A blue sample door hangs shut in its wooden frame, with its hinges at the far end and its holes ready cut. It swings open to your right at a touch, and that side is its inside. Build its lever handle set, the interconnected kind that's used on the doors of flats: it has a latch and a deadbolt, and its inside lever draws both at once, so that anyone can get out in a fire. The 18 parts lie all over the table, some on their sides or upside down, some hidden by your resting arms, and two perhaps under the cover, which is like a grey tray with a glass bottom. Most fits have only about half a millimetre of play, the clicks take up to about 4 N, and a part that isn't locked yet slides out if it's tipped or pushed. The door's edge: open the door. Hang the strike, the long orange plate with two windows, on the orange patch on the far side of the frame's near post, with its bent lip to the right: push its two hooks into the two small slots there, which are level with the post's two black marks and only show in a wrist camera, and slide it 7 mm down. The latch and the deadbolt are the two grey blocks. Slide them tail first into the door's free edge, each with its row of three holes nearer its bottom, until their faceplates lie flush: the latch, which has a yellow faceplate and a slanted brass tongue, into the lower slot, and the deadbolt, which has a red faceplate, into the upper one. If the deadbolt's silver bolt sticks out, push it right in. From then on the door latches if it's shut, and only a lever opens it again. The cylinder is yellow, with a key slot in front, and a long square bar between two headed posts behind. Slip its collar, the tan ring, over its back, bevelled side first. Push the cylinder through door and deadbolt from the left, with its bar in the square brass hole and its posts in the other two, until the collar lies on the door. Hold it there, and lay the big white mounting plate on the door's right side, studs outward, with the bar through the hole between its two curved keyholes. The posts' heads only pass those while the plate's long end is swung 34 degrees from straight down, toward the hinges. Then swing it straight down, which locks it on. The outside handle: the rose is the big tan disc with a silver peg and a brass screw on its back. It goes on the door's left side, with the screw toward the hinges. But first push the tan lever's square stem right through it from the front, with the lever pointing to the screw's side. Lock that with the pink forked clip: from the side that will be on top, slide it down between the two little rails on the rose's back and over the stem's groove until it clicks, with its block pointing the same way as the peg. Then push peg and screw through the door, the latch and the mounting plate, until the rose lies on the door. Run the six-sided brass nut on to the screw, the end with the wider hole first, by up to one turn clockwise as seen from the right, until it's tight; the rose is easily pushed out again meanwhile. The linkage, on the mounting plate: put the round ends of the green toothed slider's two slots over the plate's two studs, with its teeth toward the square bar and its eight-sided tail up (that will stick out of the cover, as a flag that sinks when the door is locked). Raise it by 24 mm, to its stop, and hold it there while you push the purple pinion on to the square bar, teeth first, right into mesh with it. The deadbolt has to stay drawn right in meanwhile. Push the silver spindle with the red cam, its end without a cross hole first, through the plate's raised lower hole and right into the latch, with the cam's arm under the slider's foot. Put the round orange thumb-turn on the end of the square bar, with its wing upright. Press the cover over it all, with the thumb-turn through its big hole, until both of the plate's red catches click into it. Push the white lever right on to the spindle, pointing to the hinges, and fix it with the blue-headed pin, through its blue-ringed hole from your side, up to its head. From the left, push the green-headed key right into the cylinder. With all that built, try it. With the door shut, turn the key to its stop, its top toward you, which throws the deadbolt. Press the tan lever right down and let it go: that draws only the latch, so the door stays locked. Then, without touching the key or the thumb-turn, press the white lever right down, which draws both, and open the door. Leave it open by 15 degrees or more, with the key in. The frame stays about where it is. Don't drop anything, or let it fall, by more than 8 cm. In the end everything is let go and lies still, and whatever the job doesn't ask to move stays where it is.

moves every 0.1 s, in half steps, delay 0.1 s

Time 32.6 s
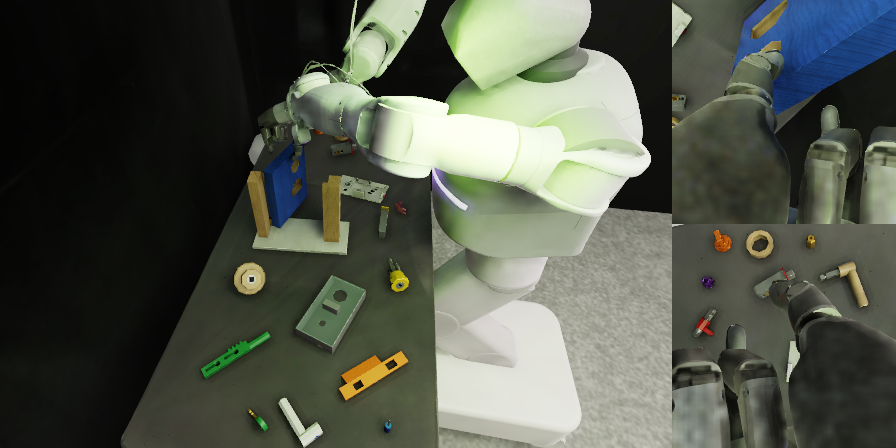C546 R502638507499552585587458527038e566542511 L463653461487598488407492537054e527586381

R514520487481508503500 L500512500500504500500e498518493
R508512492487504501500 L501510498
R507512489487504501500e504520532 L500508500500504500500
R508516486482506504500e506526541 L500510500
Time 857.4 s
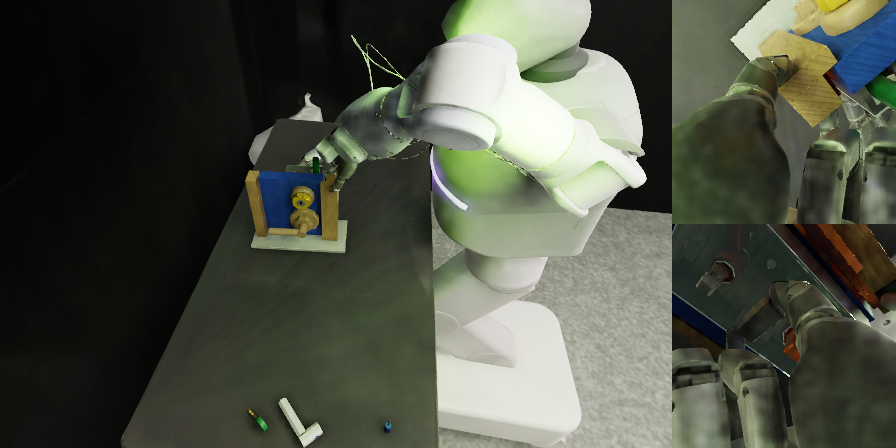C546 R479679457483537409598497481039e577639530 L496656436449585491497509600041e538558360

R502500494
R502500494
R502500494
R503500497
R503500497
R502500494
R502500494
R503500497
R503500497
R502500494
R502500494
R503500497
R503500497499500502518 L502500501500500500522
R503500495499500502518 L502500501500500500522
R502500494500498500516 L502500501500500500519
hold
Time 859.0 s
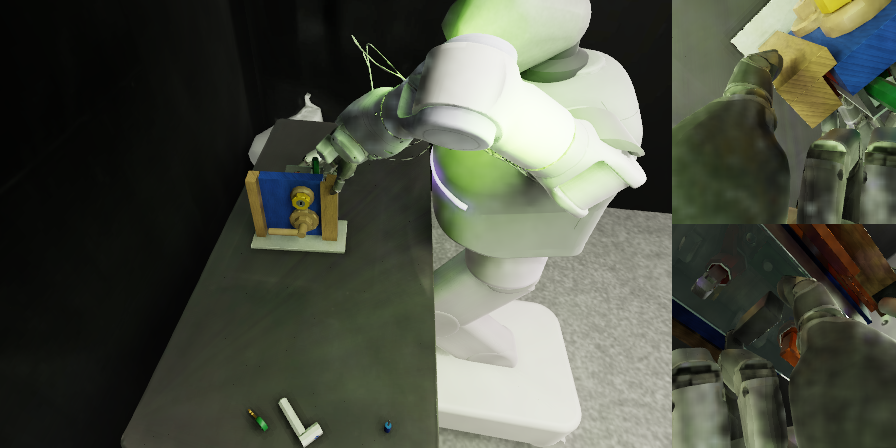C546 R480678456483536408598498481050e577639530 L495656436448585490497510599056e538558360

hold
hold
hold
R502498507 L501492502
R503496511 L499484502
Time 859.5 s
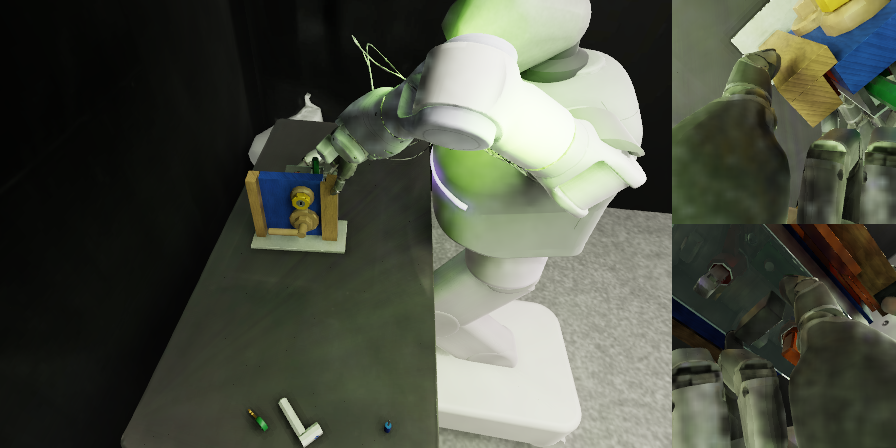C546 R480679456484537408598498481051e577639530 L496656436448585490497510599058e538558360

R502494515 L500482500
R502494515 L501484498
R502496515 L501486498
R501496513 L500488500
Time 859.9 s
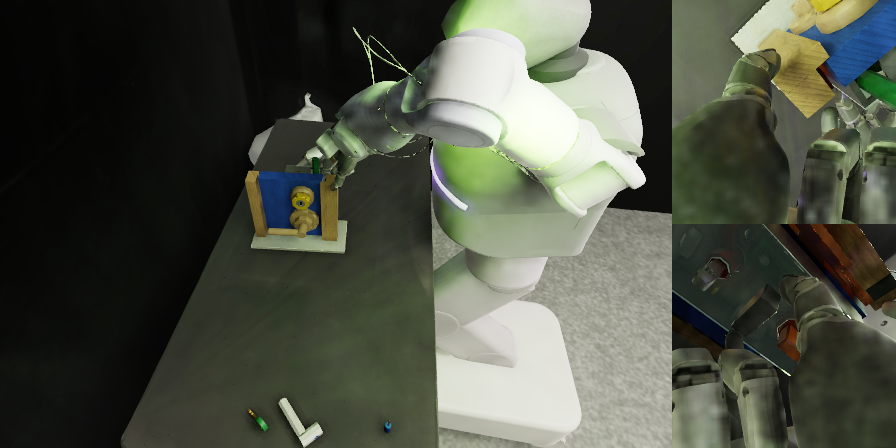C546 R481677458484537408598498482051e578638532 L496652436448585490497510600058e539556359

R501496513 L500490500
R501496513 L500490500
R501496511 L500492500
R501496511 L500492500
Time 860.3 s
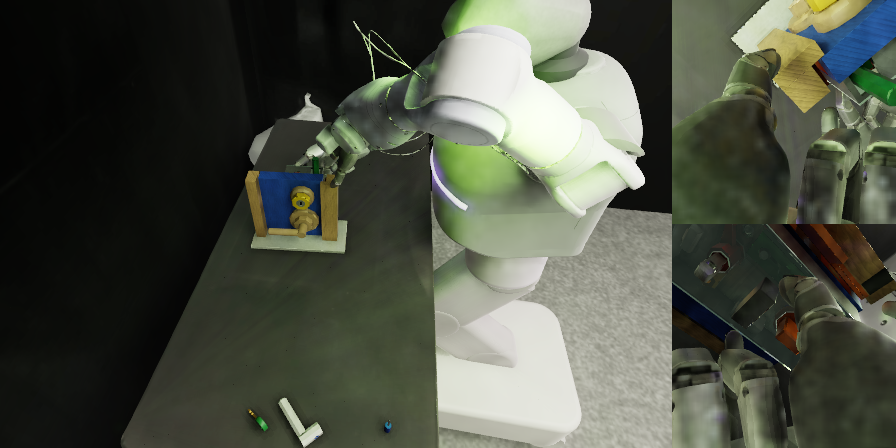C546 R481677460484537408598498482051e578637533 L496650436448585490497510600058e540555359

R501498511 L501494498
R500498508 L501494498
R500498506 L500496500
R500498508e509506498
